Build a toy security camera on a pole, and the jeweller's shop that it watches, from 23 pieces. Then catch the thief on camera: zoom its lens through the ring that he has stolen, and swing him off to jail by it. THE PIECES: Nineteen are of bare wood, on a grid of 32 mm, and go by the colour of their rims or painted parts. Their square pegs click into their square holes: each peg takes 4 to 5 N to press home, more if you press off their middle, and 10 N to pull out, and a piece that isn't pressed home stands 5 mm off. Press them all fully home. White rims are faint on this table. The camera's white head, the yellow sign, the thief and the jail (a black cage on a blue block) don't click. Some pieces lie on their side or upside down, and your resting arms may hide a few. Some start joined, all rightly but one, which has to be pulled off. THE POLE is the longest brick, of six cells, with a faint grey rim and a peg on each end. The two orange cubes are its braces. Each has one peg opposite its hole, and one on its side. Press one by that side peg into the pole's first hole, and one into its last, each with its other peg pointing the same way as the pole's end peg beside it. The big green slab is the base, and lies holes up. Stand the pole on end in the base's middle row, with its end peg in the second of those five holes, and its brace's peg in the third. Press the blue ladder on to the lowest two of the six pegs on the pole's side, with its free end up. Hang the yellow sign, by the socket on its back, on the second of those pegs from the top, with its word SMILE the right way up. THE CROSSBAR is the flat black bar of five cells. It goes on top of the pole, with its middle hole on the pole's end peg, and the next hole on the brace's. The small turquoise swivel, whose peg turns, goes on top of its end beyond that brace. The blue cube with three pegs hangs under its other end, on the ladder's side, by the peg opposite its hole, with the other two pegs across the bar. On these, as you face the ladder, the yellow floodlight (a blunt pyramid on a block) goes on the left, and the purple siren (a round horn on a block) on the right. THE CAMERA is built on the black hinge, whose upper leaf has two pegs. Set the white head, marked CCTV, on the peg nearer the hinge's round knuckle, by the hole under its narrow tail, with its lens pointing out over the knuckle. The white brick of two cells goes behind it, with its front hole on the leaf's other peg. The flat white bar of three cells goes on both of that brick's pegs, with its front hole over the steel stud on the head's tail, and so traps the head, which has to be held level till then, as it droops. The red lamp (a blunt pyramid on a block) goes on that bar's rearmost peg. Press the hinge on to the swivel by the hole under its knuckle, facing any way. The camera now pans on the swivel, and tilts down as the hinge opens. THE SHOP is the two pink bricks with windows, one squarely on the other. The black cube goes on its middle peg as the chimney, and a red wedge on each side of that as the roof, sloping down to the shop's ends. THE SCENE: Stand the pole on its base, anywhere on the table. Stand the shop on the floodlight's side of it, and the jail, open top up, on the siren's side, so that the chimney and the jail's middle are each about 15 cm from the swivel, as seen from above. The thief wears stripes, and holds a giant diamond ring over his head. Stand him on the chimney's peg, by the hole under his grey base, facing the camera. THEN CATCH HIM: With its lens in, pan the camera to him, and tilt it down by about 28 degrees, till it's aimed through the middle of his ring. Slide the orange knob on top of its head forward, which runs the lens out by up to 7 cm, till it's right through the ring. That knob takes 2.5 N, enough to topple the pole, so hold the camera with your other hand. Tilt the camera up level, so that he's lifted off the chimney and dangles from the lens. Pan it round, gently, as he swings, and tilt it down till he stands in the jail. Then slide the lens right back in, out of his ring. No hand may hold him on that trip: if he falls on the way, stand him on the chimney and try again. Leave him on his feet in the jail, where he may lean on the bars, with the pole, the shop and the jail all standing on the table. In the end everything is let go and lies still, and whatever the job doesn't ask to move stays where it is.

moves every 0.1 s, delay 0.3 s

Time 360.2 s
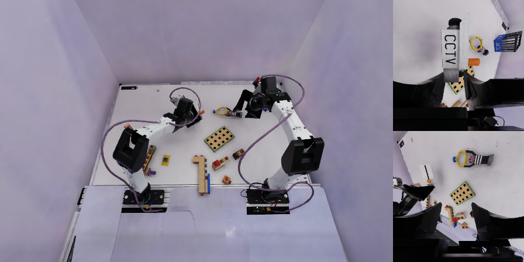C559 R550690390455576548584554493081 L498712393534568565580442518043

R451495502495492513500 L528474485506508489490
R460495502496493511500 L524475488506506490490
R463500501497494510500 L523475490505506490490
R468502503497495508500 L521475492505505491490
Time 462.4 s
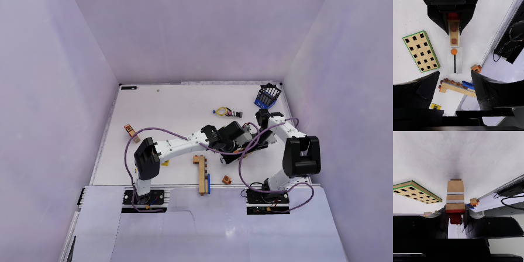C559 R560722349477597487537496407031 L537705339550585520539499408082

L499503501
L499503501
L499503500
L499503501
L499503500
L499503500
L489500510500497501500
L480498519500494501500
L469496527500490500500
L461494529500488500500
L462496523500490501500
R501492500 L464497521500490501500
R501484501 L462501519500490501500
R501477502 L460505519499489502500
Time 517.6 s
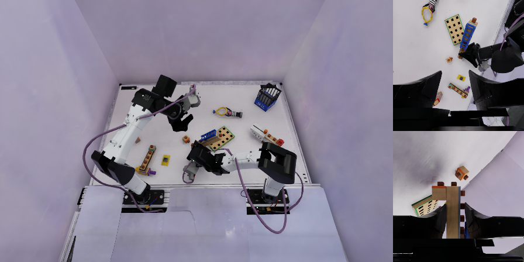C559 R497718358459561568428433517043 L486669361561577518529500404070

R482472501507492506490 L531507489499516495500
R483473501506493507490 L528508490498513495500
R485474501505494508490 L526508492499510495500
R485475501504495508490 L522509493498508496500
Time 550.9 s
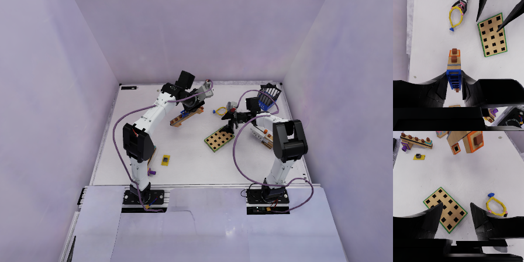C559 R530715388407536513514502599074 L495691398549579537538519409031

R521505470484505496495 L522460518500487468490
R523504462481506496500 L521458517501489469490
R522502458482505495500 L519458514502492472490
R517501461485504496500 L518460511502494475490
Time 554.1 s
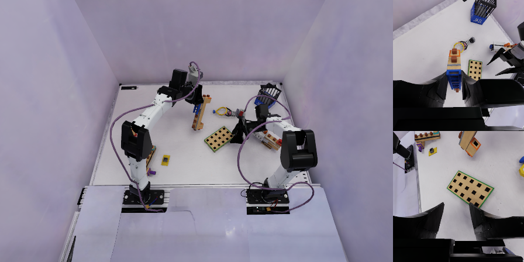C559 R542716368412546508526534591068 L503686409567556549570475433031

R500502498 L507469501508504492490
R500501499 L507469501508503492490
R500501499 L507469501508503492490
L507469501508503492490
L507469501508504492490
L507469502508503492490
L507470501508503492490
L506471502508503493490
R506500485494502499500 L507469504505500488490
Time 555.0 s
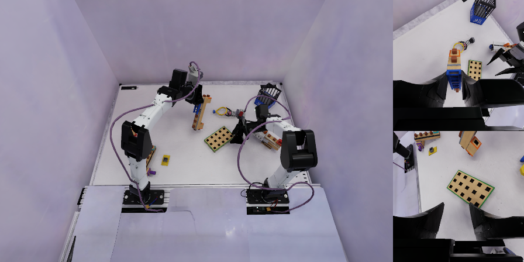C559 R542716367412546508526534591068 L503686409567556548569475432031

R511499471488504498500 L508467506502498483490
R514498465485504498500 L508466508501497480490
R514496460482505498500 L508465508500496478490
R513497456480504498500 L509464508499496476490
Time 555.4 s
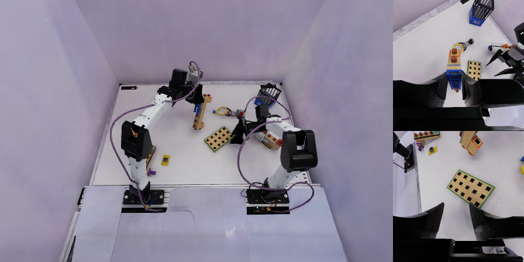C559 R543716366412547508527535590068 L504685409569554549569473433031

R511499455480504498500 L510463507499497477490
R511496453477506498500 L510459507498497474490
R511494453476509499500 L510456507497497472490
R509495474479515502500 L508457507495497470490
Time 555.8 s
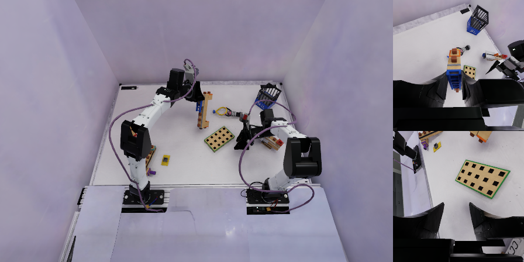C559 R547715357413549506531545584068 L504684411571548551569462439031

R506497495483521504500 L507456506494497469490
R503496517487524507500 L506455505493499468490
R502494530491525509500 L505455503493500468490
R502488539495525512500 L504464502493501469490
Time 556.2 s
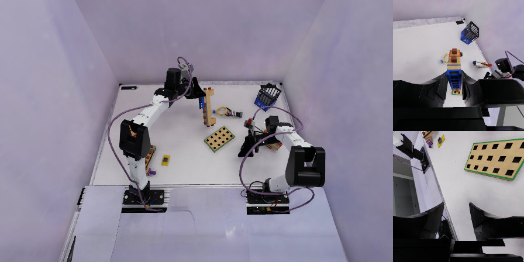C559 R550714345414551504538558572068 L505680414576539552564444448031

R501483541498524514500 L502475503494502470490
R501477539499522517500 L501488501495504472490
R501472538500520519500 L500496500496505474490
R502467535501518520500 L499500497497505476490
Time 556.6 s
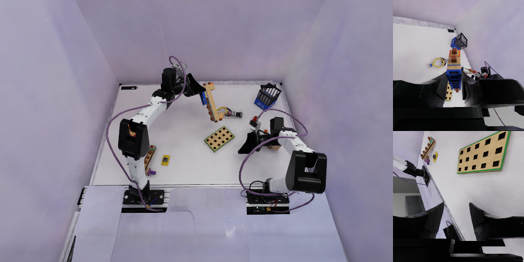C559 R553714350416550521553567552068 L505675416581524553548421461031

R502464531501516521500 L497500494499506477490
R503460526502514521500 L496496490501506479490
R503458523502512521500 L494492488502506480490
R504456518502509521500 L494490486503506482490
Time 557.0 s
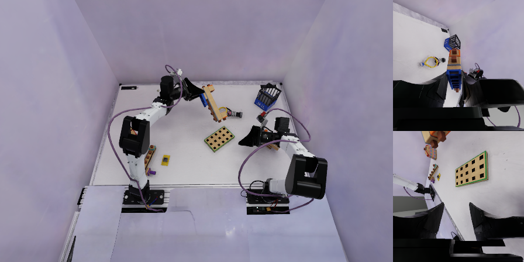C559 R554710359417540539554575538068 L504681417585513552531409472031

R504456514502507521500 L493489485503506484490
R504455508502505520500 L493490485503506486490
R504455503502504519500 L493491485503506487490
R502456501503501518500 L494491486503505489490
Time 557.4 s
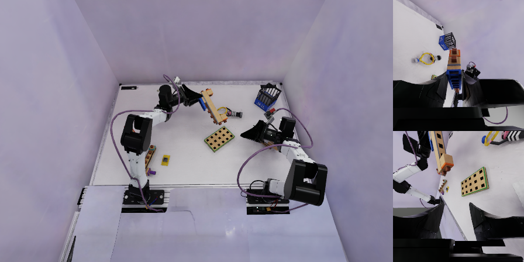C559 R556702364418528551547583530068 L503687415587504550518404478031

R500458501503500517500 L494491486503504490490
R490467513501497515500 L495490488504504492490
R481474525500496513500 L495489490504503493490
R481483527500496509500 L496489493504503495490
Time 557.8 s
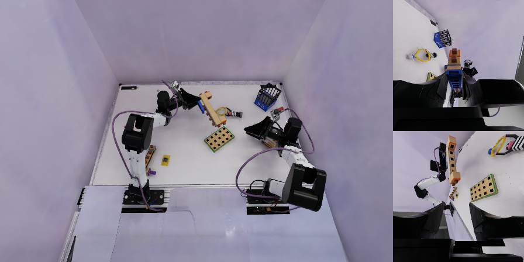C559 R558691366419512558532591526068 L501689411588496547506402481031

R476486533500497508500 L497490494504502496490
R476484538504499506500 L497491496504501497490
R471486543505500506500 L498492497504501497490
R478489534505501505500 L498493497503501498490
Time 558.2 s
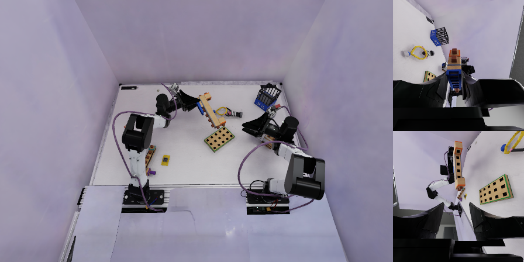C559 R554688368416506553520596521068 L500689409589493545501402481031

R476492532504502506500 L498493498503500498490
R473492532505502507500 L498493498503500498490
R469493533505500507500 L498493498503500498490
R464496532504500508500 L498493498503500498490
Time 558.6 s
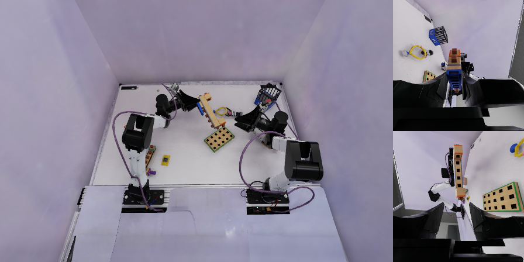C559 R545689377413503550514597519068 L500689408590491543500402480031

R465494530504501508500 L498492498503500498490
R472491525506502507500 L498492498503500498490
R473490523506502507500 L498493499503500498490
R476489522506502506500 L498493499503500498490
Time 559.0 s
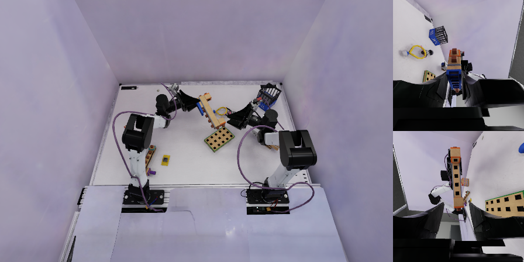C559 R535692383412500547509598516068 L500689408590491543500402480031

R477489522506502506500 L498493499503500498490
R478489520505502505500 L498494499
R482490517505503504500 L498495499
R485489516505503503500 L498495499
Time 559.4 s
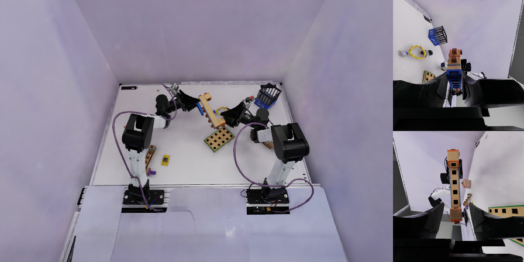C559 R527692388411497546505599516068 L500688408590491543500402480031

R487490515505503503500 L498496499
R489492514504502503500 L498496500
R489495514503502503500 L498496500
R488496513503502502500 L498496500
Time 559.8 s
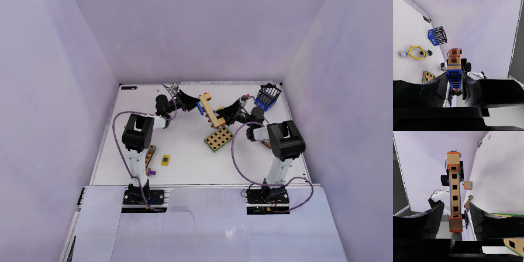C559 R523691390412495546503598517068 L500688408590490543499402479031

R487494513503502502500 L498496500
R488494512503502502500 L498496500
R491495511503502502500 L498496500
R494497511502502502500 L499497499
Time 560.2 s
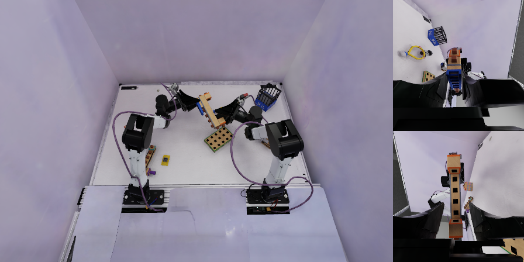C559 R520691391412494547503598518068 L500688408590490543499402479031

R495498510502502502500 L500498499
R495498510502502502500
R495497509502502502500
R495497509502502502500
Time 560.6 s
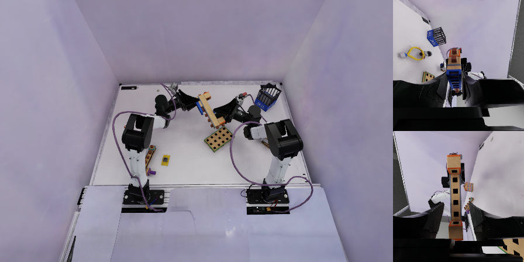C559 R519690392412494547503598519068 L499687408589488543498403477031

R495496509502502502500
R495497509502501502500
R495497508502501502500
R495496508502501502500
R495496508502501502500
R495496508502501502500
R495496508502501502500
R495496508502501502500
R495497507
R497497504
R499496502
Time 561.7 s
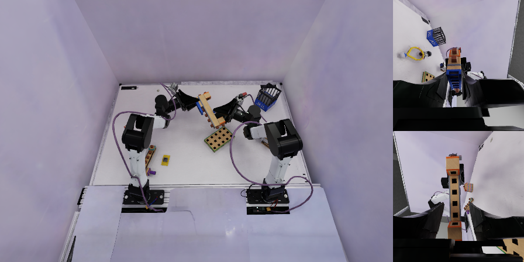C559 R519690393412494547503598519068 L499687408589488543498403477031

R500495501503501501500
R500495501503501501500
R500495501503501501500
R500495500503500501500
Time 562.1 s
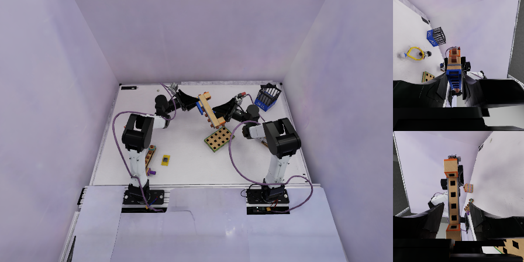C559 R518691394412494548502598517068 L499687408589488543498403477031

R500495500503500501500
R500495500503500501500
R500495500503500501500
R500495500503500501500
R492493504504500501500
R485491508504500502500
R485493508503500502500
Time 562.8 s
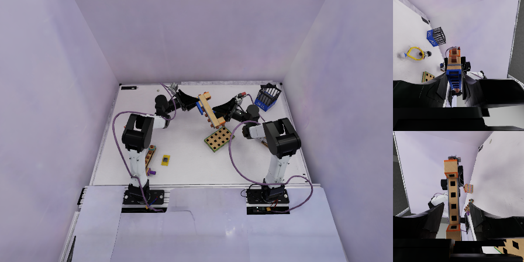C559 R518691394413493548502598518068 L499687408589488543498403477031

R485495507
R488497507
R489497508
R491498506
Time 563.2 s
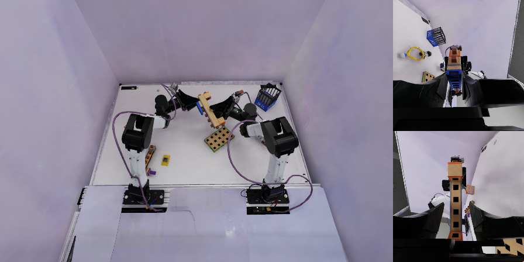C559 R514689396412491547501598521068 L499687408589488543498403477031

R493502505499501500500
R494504506
R492504507
R493504506
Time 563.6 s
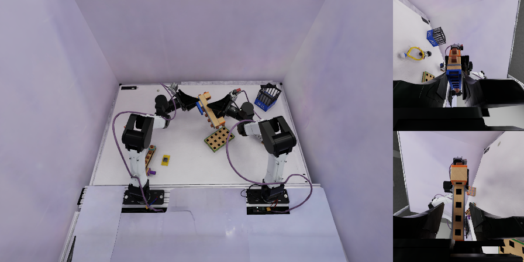C559 R511687397412488547499597523068 L499687408589488543498403477031

R493503504
R493504505
R495505504
R497505504
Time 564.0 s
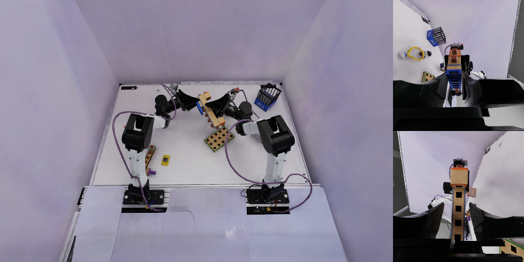C559 R508686399412487547499597524068 L499687408589488543498403477031

R499506502
R500506502
R500506502
R500506502
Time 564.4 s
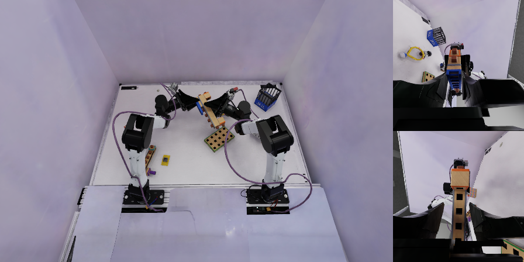C559 R507686399412487547499597524068 L499687408589488543498403478031

R500506502
R500505502
R500504501
R500502501
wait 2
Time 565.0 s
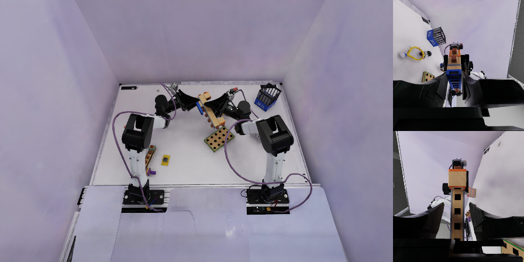C559 R507687399413489547499598522068 L499687408589488543498403478031

hold
hold
R500500500501500499460
R500500500501500499460
R500500500501500500460
